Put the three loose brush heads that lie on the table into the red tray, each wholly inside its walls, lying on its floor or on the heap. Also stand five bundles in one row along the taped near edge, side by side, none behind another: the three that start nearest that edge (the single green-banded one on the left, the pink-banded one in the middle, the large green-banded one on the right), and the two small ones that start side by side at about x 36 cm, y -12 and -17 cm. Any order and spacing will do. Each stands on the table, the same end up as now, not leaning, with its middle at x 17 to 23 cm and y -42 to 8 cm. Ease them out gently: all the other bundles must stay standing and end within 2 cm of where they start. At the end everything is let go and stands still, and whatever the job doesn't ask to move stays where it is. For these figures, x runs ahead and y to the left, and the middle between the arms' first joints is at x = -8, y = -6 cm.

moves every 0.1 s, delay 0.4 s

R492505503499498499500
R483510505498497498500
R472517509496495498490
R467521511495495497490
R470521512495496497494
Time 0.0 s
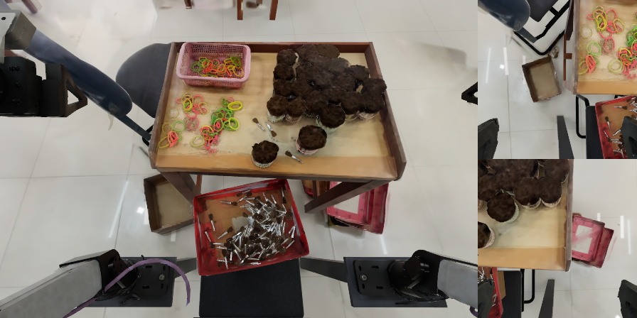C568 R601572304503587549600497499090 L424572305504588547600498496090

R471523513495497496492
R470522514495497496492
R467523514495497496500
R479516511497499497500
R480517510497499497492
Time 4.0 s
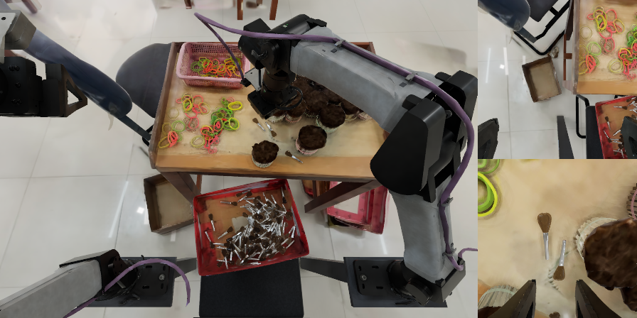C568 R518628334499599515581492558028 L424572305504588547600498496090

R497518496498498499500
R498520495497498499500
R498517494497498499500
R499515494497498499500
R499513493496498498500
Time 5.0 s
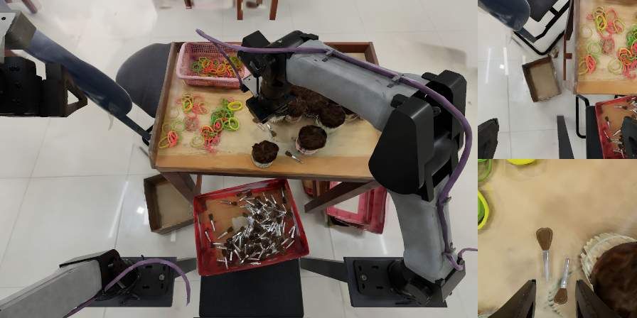C568 R517635335497599517581492558028 L424572305504588547600498496090

R499507493497498499500
R500507493496498498500
R500508492496498498500
R500507493497498498500
R499507494497498499500
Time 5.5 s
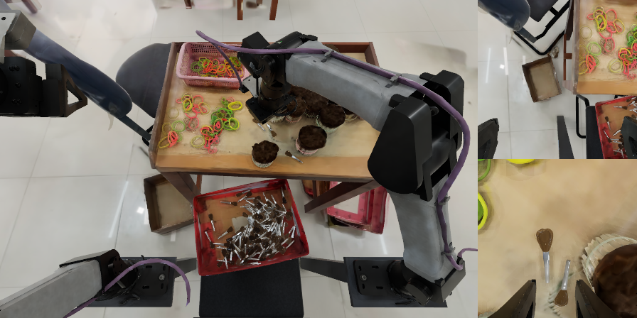C568 R517635335497599517581492558028 L424572305504588547600498496090

R500506494497498499500
R500506493497498498500
R500506493497499498500
R500506493497499498500
R500506493497499498500
R500506493497499498500
R500506493497499498500
R500506494497499499500
R500506494497499499500
R500506495497499499500
R500506495497499499500
R500506495498499499500
R500505495
R500505495
R500505495498499498500
R501505495497499498500
R500507495498499499500
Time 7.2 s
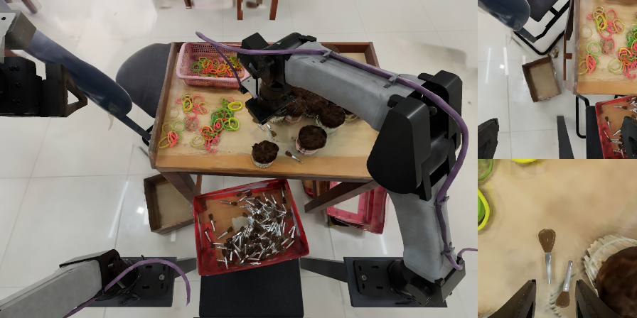C568 R516636335497599516581493559028 L424572305504588547600498496090

R499510495498499501500
R499510495
R498510496
R496507499500499502500
R497507499
R498509497499499502500
R497508498
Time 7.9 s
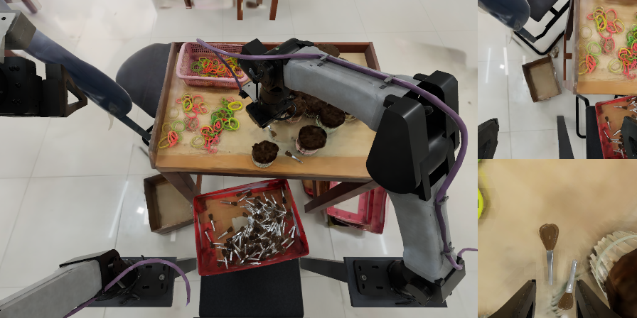C568 R517639333498599514580494559028 L424572305504588547600498496090

R496506499
R497507499499499502500
R498510498
R499510497498499502500
R499511497
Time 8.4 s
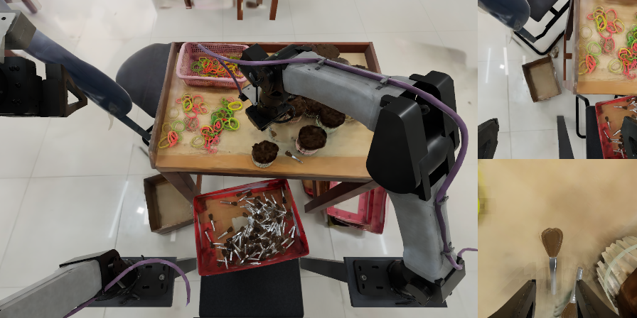C568 R516641333496599514580495559028 L424572305504588547600498496090

R499512498
R499510499
R499511499500499502500
R500514498
R501513497
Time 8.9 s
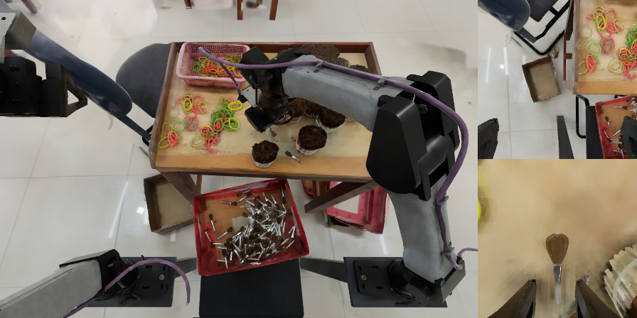C568 R515643333494599514580497560028 L424572305504588547600498496090

R500500500500500500500
hold
hold
hold
R500501500500500500495
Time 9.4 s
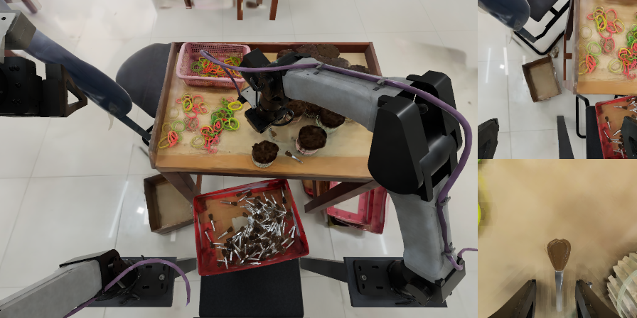C568 R515644334492599515580497560028 L424572305504588547600498496090

R500500500500500500495
R500500500500500500494
R500500500500500500494
R500501500500500500494
R500501500500500500494
R500500500500500500494
R500501500500500500495
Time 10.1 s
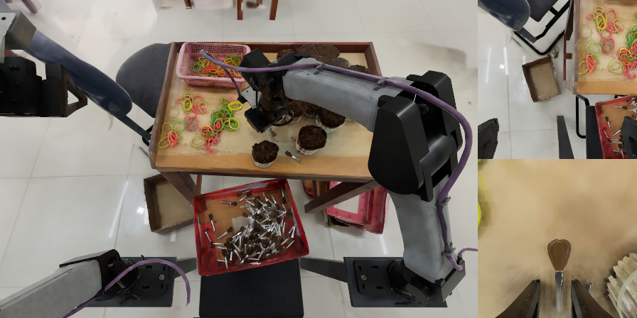C568 R515644334492599515580497560020 L424572305504588547600498496090

R500500500500500500495
R500500500500500500495
R500501500500500500495
hold
hold
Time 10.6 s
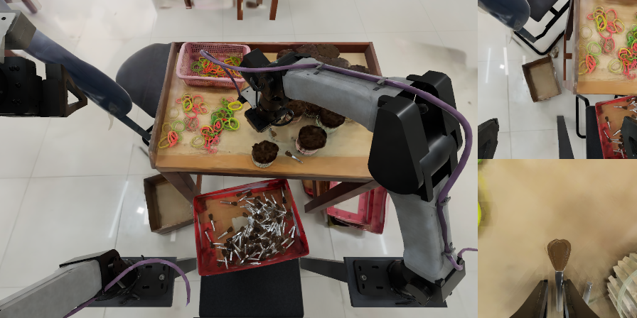C568 R515644334492599515580497560009 L424572305504588547600498496090

hold
R500501500500500500507
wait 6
R502486497
R504472495498500499500
R506451493
R506431493498500500500
R503428487
R503432479499500501500
R499449465498499500500
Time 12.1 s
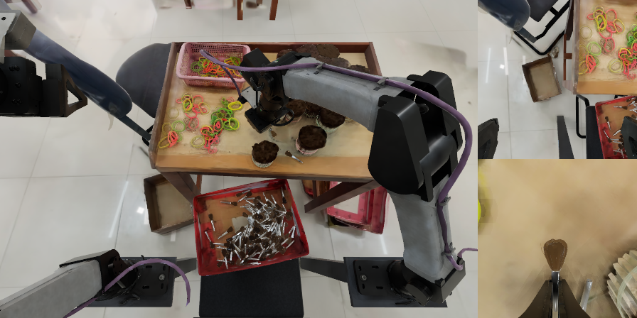C568 R515643333493599514580497560004 L424572305504588547600498496090

R492464456
R490475458498500500500
R490482457497501499500
R490483460
R490484457499502500500
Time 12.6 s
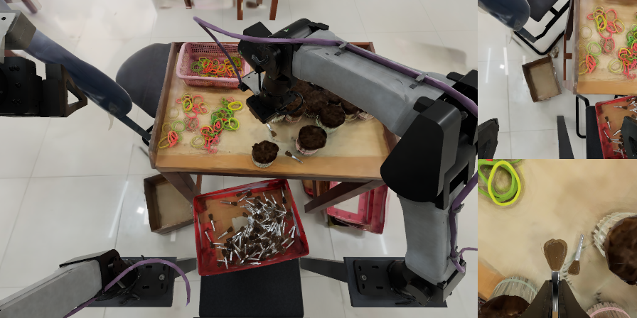C568 R515626328494599512579497561004 L424572305504588547600498496090

R493482468
R490480471501502502500
R490481469501503501500
R489483461500503501500
R491483468
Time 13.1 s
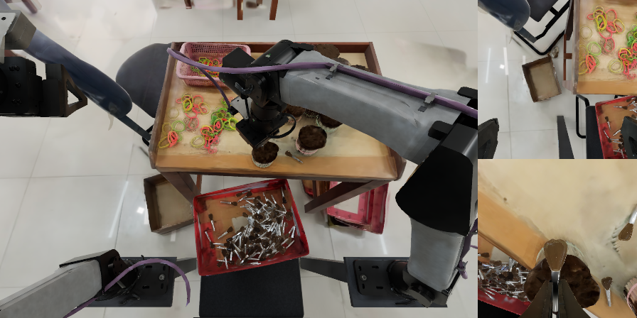C568 R510626310498600506577498564004 L424572305504588547600498496090

R491483468500502501500
R492483468500503501500
R491484461
R494484467
R494488467500502501500
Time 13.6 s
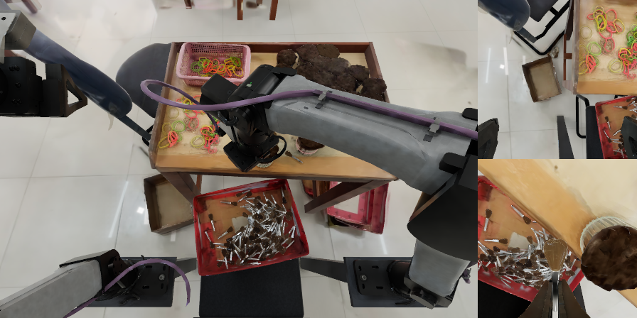C568 R504625297499600505576498565004 L424572305504588547600498496090

R494493468499503501500
R493498465499503500500
R490508467
R490516472500502502500
R493518481500503502500
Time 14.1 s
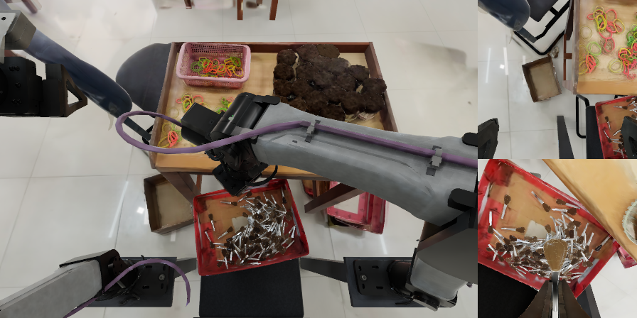C568 R500625284501600503575497566004 L424572305504588547600498496090

R494524491500503503500
R493531496500503503500
R496540498500503502500
R495531498
R495532499
